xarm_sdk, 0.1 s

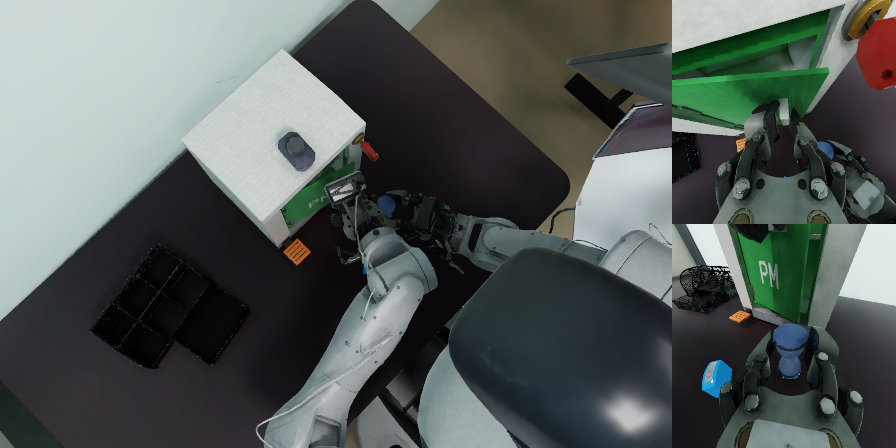R 380 -143 99, 91 42 -5, 42 -91 0, 44. L 450 -86 210, 83 -25 -49, -31 -95 -3, 12. Camera 253 126 1334, 14 -13 -98, -70 -71 0
right.set_servo_cartesian([379.9, -143.0, 98.8, 179.3, -87.1, 25.5])
right.set_gripper_position(309)
left.set_servo_cartesian([450.3, -85.5, 209.5, -176.3, -60.4, -21.0])
left.set_gripper_position(86)

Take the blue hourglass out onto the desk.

right.set_servo_cartesian([379.9, -143.0, 98.8, 178.9, -87.1, 25.9])
right.set_gripper_position(259)
left.set_servo_cartesian([459.3, -94.0, 208.4, -179.7, -59.9, -11.6])
left.set_gripper_position(37)
